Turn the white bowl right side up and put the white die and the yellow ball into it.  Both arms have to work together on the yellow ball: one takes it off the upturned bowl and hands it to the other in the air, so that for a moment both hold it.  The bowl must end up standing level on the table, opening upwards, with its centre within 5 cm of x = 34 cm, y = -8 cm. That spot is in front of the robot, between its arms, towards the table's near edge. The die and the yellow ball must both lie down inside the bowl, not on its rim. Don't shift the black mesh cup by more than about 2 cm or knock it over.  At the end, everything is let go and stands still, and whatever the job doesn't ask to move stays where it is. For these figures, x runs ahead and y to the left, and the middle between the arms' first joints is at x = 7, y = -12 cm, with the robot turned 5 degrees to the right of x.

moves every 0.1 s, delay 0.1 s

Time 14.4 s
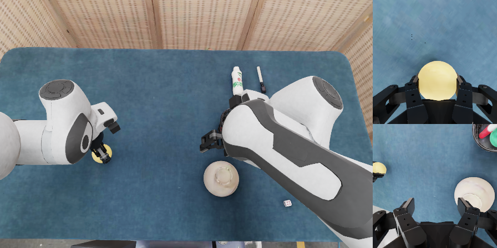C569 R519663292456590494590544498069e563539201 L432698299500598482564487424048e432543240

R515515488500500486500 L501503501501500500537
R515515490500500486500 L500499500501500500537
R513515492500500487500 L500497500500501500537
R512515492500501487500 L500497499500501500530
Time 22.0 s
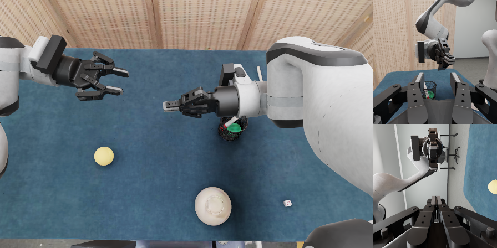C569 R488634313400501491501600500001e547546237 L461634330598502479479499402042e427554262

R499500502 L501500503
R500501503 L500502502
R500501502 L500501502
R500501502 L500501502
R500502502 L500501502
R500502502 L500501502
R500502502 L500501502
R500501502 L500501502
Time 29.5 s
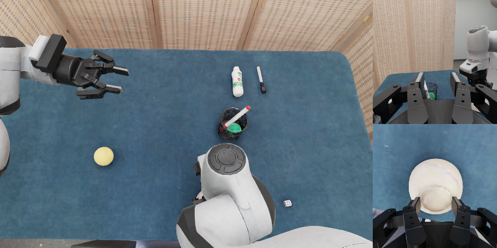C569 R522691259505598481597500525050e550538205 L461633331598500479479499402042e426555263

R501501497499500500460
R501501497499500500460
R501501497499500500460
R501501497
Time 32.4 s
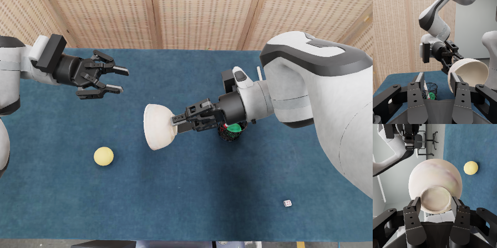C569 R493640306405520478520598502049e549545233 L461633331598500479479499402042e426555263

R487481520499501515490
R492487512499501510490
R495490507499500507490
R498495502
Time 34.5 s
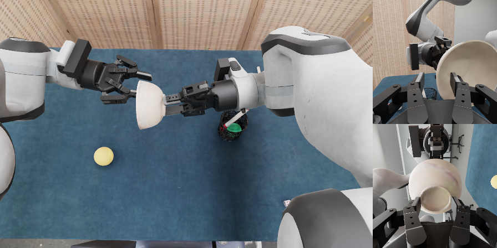C569 R488633313402500480500600500049e545550243 L476634328598500478478500402040e430553259

L500499500500500500461
L500499500500500500470
L500499499500500500479
L500499499500500500488
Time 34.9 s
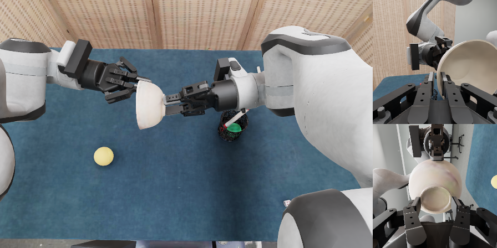C569 R488633314402500480500600500049e545550242 L476634328598499478478499402008e430553259

L500499501501500501495
L500500501501500501495
L500500501501500501495
hold
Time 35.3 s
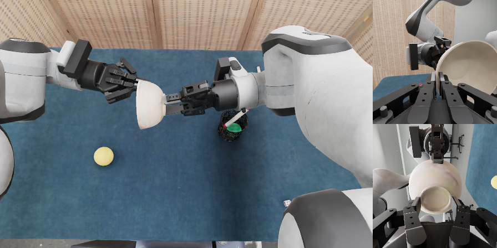C569 R488633313402500480500600500049e545550242 L476634328597500478478499403005e430552259

hold
hold
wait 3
R501500500500500500523
R501500500500500500523
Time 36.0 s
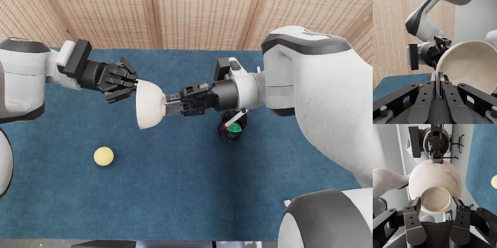C569 R488633313402500480500600500049e545550242 L476634328597500478478500403005e430552259

R502500500500500500523
R503500501501500500516
R511500504501500499507 L496500497499500501500
R519501506 L491503497499500503500
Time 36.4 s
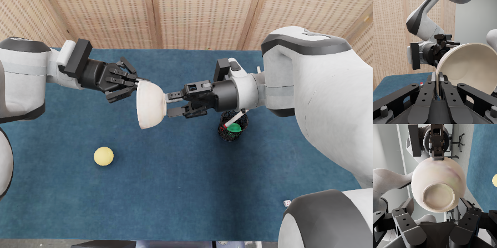C569 R488633313402499479500600499072e545550242 L476635328598501478478500402004e430552258

R535504506501499494500 L493512488499500512496
R546509503501498489500 L498519480500500518496
R551515494501496482470 L505522473501500522496
R551520486501495478470 L506524473500500523496
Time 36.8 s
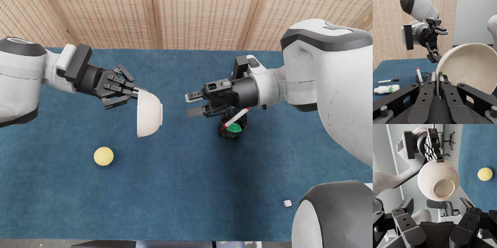C569 R503636313403511477511599498070e549549242 L474641323596520478479496402004e430548251

R547525480501494477474 L505526474500500524496
R547527479500495478483 L506525474500500523496
R547529477500495477493 L506525474500500523496
R546528477501494477500 L505526475500500523496
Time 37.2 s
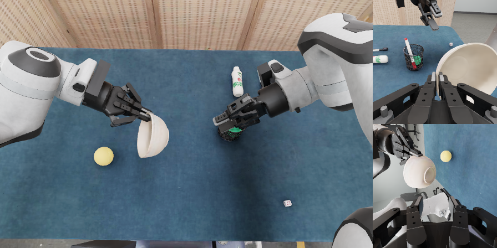C569 R523646304414541469544590499042e553545235 L477652313583552478481489402004e429542236

R545527477501494477500 L506526476500500523496
R545528477501494477500 L506526476500500523496
R545529476501494477500 L505527476500500524496
R544529475500495477500 L505526477500500524496
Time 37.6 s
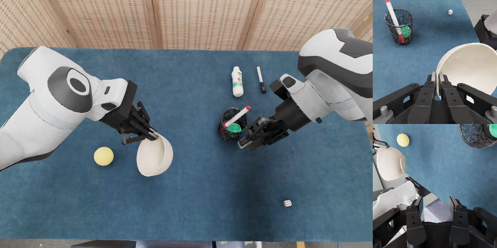C569 R542658293436567461571570504042e557542227 L479663303560577478486483402004e429539226

R544530475500495477500 L505526478500500523496
R544531475501494477500 L504527478500500523496
R543531475501494477500 L503529480501500524496
R542531475500494477500 L504530482501500524496
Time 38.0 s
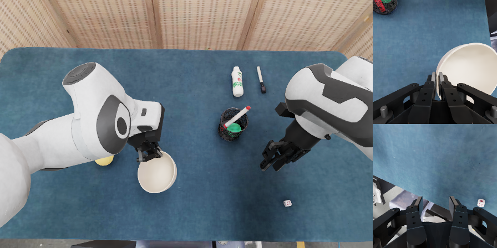C569 R560670282466583456590542510042e559541221 L481675293531593479492480402004e433539223

R539532475500494478500 L503529487500500522496
R536532477501494479500 L501527491500500521496
R528528481501495483500 L499526498500500513496
R521525485500496486500 L500527500500500505496
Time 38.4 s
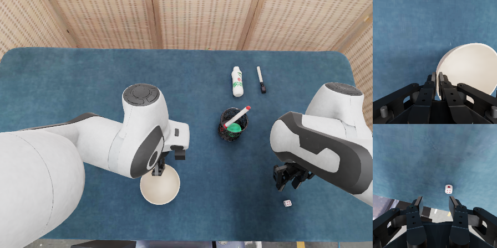C569 R575684271497589454598512517042e560540220 L482687288502598479498479402004e440541230

R513516493500497491500 L497521501
R508511497501498494500 L498514501
R504504500 L501504501
R503501501
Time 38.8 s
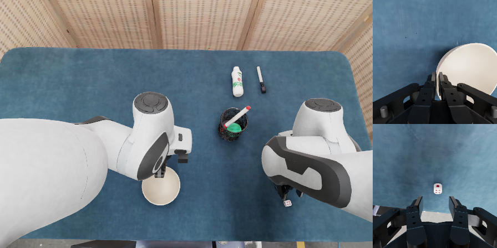C569 R579690266509588453598500520042e558541223 L482695288499598479499479402004e444543237

R503500503
R503500503
R503500503
R502500502
R502500502
R502500502
R502500502
R502500502
R502500502
R502500501
hold
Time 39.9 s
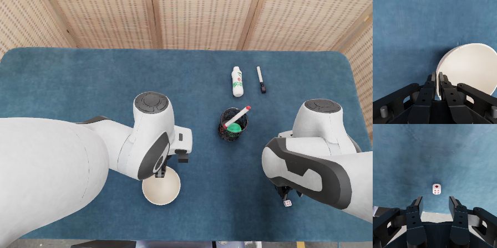C569 R580690267510588454598500520042e558541223 L482695288499598479499479402004e444543237

hold
hold
R502509497 L499499500500500500522
R504518493 L499499500500500500522
R504527487 L499498500500500500520
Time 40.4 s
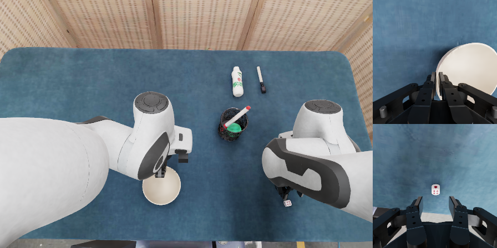C569 R580692266510588454598500520042e557542225 L482695288499598479499479402010e444543237

R502529486 L499497500501500500511
R501521490 L499489502
R500513495 L499481503
R499504499500500501460 L489466508500495502540
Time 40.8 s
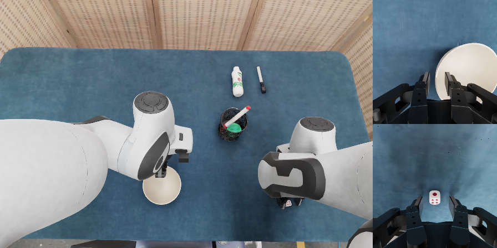C569 R582702261510588454598499521042e554545234 L483693288500598480499480402025e443543235

R499501500500500501460 L480458512500489503540
R499500500500500500461 L458466515501484504540
R499500500500500500470 L445479514501481504540
R499500500500500500480 L437493513501480505540
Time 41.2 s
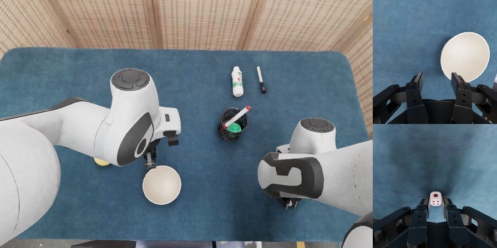C569 R582702261510588454598500521018e554545235 L472679294501598480519481404049e435539225

R499500500500500500484 L439495514502480505531
R499500500500500500484 L442498512502480505523
R499500500500500500484 L443503511501481505515
R499492500 L454508509501485504506
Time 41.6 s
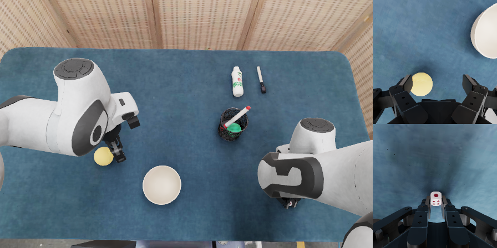C569 R582702261510588454598500521016e554545234 L447678300500598483549485414082e430539223

R499484500 L464510508501488503500
R488468501503503500490 L481510504501492502500
R479458503505506500490 L488508502500495502500
R461460504507507500490 L497503501
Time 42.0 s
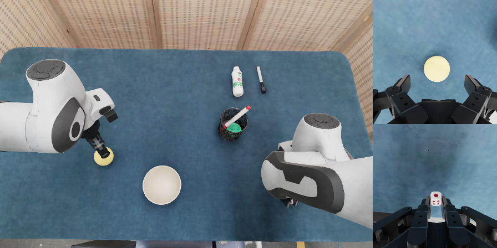C569 R579694262508590457598499518016e558542223 L434683303500599484563487423085e429540227

R452469506507507499490 L498500500
R443480508507506499490 L498498500
R441483508506507500490 L498498499
R443485508507508500490 L498498499
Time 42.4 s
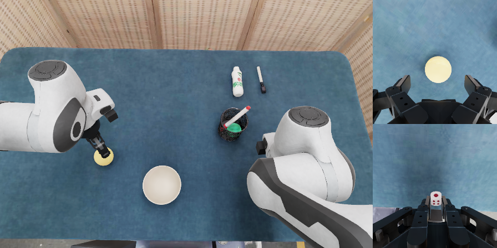C569 R558681266505594466600497508016e565539202 L434684303500599483564488424085e429540229

R443488508507507500490 L498498499
R441491508507507500490 L499498499
R440493509507508500490
R441494510507507500490
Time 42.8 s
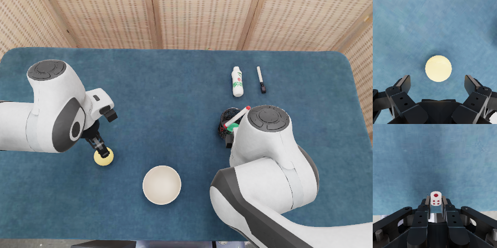C569 R533676270502597477600497496016e564539199 L433683303499599483564488424085e429540228

R441497510507507500490
R441500511507508500490
R441501511508508500490
R443503510507507500490
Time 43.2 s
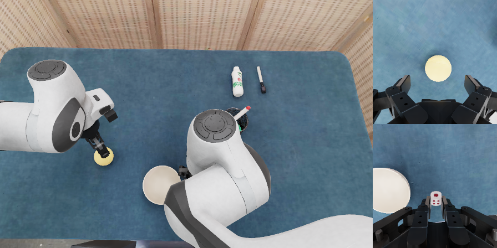C569 R508675274500599488599498485016e557538204 L433683303499599483564488424085e429540228

R445506509507506500490
R456510509505506500490
R466512507504505499490
R483512505503503499490
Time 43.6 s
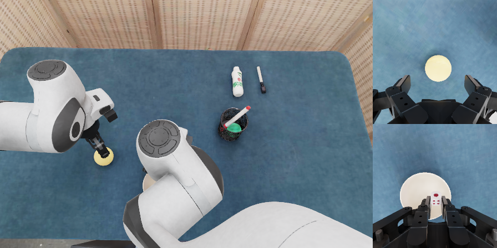C569 R487678278500600497597499476016e546539212 L433683303499599483564488424085e429540228

R491510503503502500490
R499506501
hold
hold
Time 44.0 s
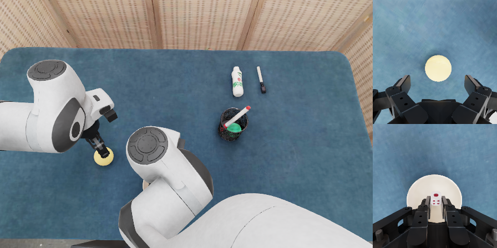C569 R484682279500600500597500474016e541540216 L433683303499599483564488424085e429540228

hold
R499507500 L500508498
R498514499 L499515496
R497527498 L499529494
R497532498 L500536493
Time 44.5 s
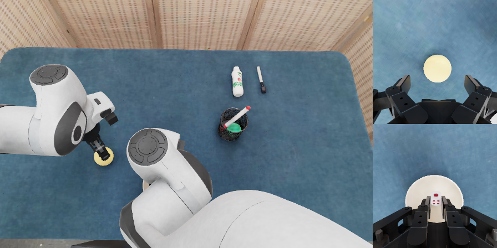C569 R483685278500600500597500474016e539541218 L433687301499599483564488424085e430540231

R498531499 L500534495
R498526500 L500527498
R498517500 L501516500
R498512500 L501512500
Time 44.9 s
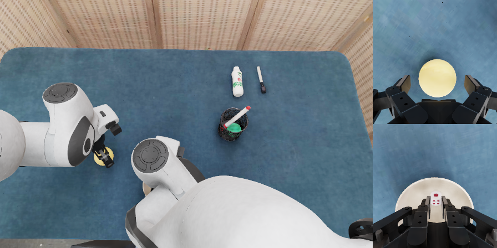C569 R483697278500600500597500474016e531545226 L433699299499599483564488424085e432544242

R499504500500500500514 L500506501501500500460
R499500500500500500512 L499503501501500500460
R499498500500500500512 L500501501500500500460
R500497500 L500500501500500500460
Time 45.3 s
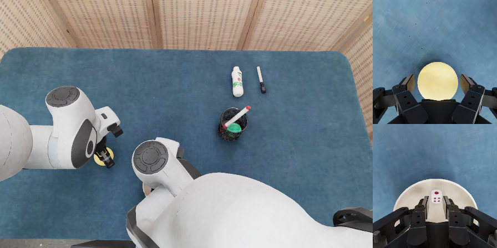C569 R483699278500600500597500474026e530546227 L433702299499599484564488424068e433545244

R500490500 L500500501500500500460
R500482500 L500500501500500500460
R501466499 L500500500500500500460
R503457499 L500500500500500500460
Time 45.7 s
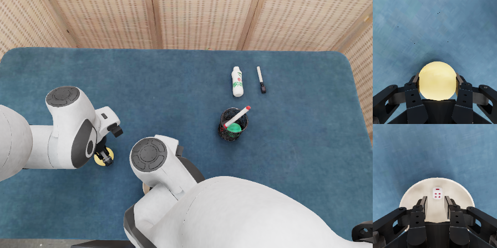C569 R482693278500600500597500474029e534544223 L433701299499599484564488424049e433545244

R521455503499500500540 L500500500500500500460
R539460507499500500540
R555471511500500500540 L500498500
R557477511500499500540 L500495500
